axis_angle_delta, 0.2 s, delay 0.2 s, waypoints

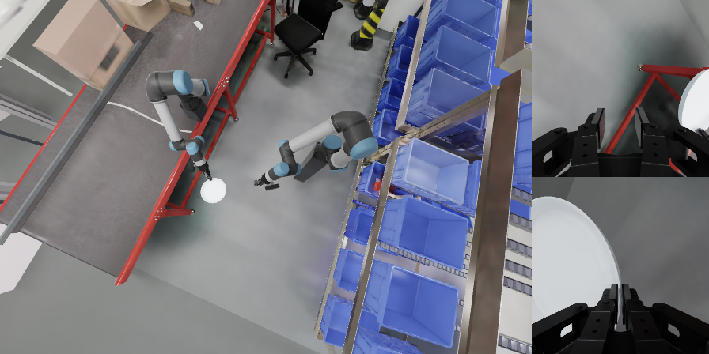R 541 -138 219, 44 39 -81, -61 -53 -59, 4. L 461 231 337, 35 -40 -85, 53 -67 53, 30. Camera 607 346 1514, -18 -7 -98, -38 93 0

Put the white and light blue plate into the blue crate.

right position: -3.0 14.4 2.1; rotation: 0.02 -0.06 1.00 13.4; gripper: 0.0
left position: 2.9 -5.7 -3.3; rotation: -0.45 -0.06 0.89 5.6; gripper: 2.9
